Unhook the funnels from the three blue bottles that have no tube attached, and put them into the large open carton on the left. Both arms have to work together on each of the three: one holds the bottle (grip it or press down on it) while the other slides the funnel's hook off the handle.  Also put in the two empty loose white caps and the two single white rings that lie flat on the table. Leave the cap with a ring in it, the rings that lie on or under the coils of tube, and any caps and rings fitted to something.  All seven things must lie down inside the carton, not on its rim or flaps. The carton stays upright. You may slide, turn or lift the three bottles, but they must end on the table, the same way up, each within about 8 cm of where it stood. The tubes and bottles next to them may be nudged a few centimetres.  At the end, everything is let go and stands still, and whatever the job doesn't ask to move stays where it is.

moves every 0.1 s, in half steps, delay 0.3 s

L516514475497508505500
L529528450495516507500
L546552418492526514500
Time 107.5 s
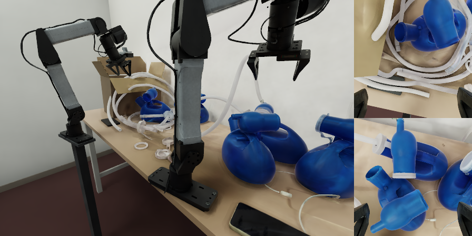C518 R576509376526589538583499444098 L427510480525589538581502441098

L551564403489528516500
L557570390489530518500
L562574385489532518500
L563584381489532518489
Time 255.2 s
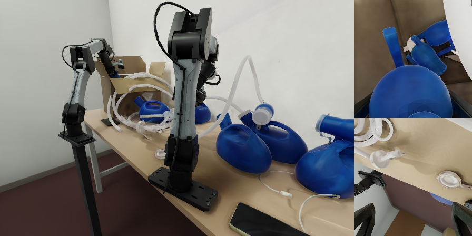C518 R503539415442581505559547435086 L388522549520590538540527412075

L505516513497498492500
L504516511497498494500
L501506508
L501496504
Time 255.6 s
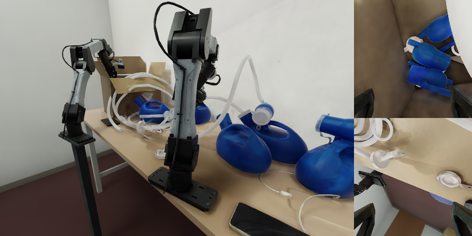C518 R503539415442581505559547435086 L388523550522590537540526412084

L500492502
L500494500
L500494500
hold
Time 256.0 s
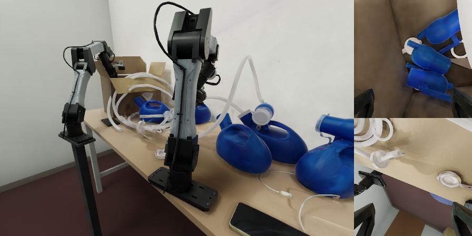C518 R503539415442581505559547435086 L389524551523590536542525412084

hold
L506484489499498496500
L512470477499494494500
L524454465500490490500
L534442455499488486500
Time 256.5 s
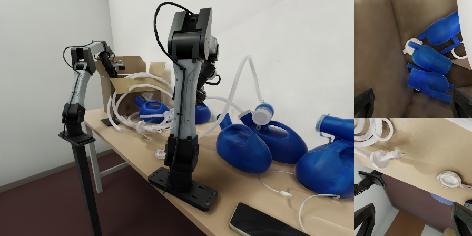C518 R503539415442581505559547435086 L389524552523590537542525413084

L543426445501486484500
L554414437503488481500
L555414437505490481514
L550422438505490483514
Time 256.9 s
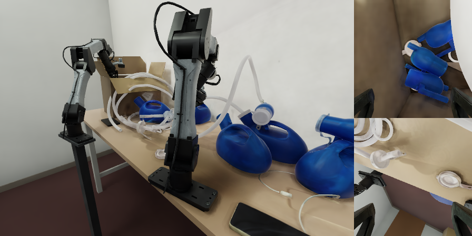C518 R503539415442581505559547434086 L390520550525589538548523415084

L542436443503492485508
L537448448504492487500
L530462456500494490500
L527472460498496490500
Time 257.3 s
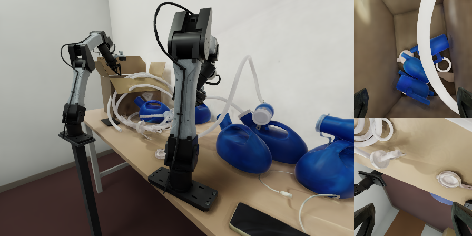C518 R503539415442581505559547434086 L398509543530585542554521419097

L521476472501498494500
L517478472
L513482473
L508484476
